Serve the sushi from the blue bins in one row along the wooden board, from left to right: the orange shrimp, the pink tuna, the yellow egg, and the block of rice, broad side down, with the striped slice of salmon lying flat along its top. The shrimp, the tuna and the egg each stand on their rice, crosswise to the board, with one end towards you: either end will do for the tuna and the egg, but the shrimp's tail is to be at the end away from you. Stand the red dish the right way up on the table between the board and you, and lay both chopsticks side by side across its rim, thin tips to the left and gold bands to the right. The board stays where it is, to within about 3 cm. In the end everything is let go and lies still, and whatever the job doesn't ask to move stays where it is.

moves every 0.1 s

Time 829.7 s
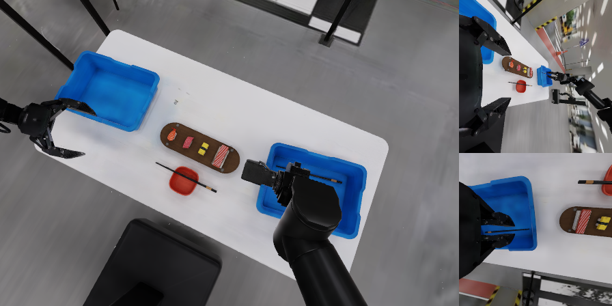C576 R546677279515594531528466590019e533568190 L409651300589544486479511403105e307576257

R536505498501500497500
R537508498501500497500
R535511498501499497500
R532516498500499497500
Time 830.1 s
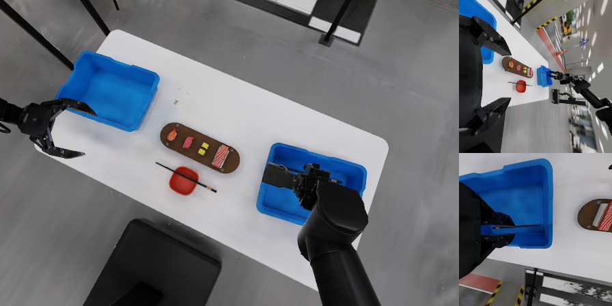C576 R560680280519593533526463589019e533571190 L409651300589544486479511403105e307576257

R529520497500500497500
R517514497
R512515497500500499500
R510518501501499499500
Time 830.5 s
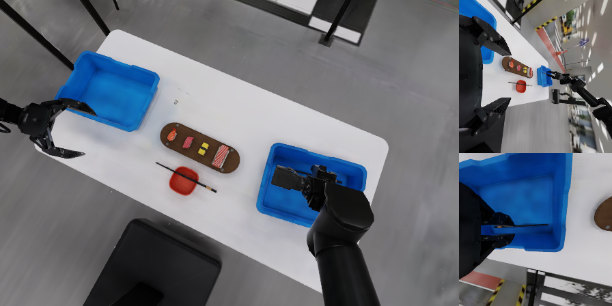C576 R567686280521592534524461589019e530576193 L409651300589544486479511403105e307576257

R510520497500499498500
R506512497
R503510498
R503510499501500499500
